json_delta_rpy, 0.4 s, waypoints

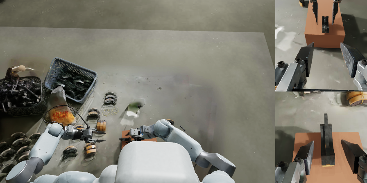R 336 118 90, -4 70 -71, 100 7 1, 46. L 328 254 145, 5 -88 -47, -100 -6 0, 42. Camera -1 30 1442, 45 2 -89, 3 -100 -1

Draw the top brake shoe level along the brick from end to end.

{"right": {"position": {"x": -1.4, "y": 3.0, "z": -7.6}, "rotation": {"roll": 0.0, "pitch": 0.6, "yaw": -0.3}, "grip": 0.01}, "left": {"position": {"x": -0.1, "y": 0.6, "z": 0.1}, "rotation": {"roll": -0.1, "pitch": 0.0, "yaw": 0.1}}}
